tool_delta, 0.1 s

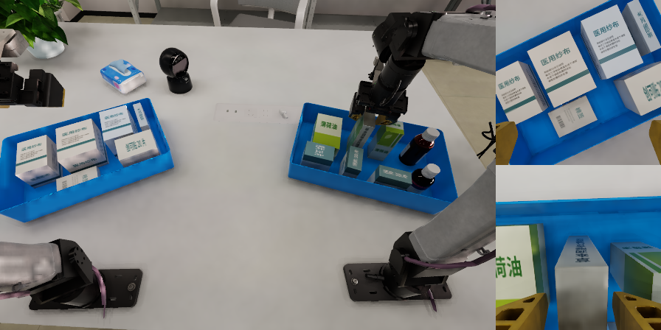R 304 419 443, 9 97 22, 95 -2 -30, 45. L -404 299 354, -1 89 46, 100 0 3, 94. Camera 540, 1 82 58, 100 -1 0

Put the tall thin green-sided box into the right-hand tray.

R503504449501499498501 L500500500500500500501
